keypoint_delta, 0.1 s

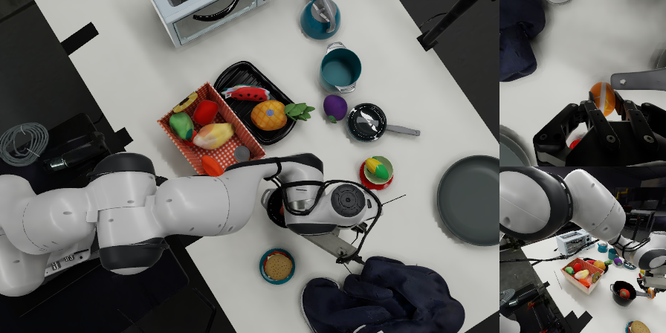R 242 1319 0, 13 98 -12, -84 17 52, 35. Camera 1375, 0 99 11, 100 0 0

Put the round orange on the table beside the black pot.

R507513507473507524530495488
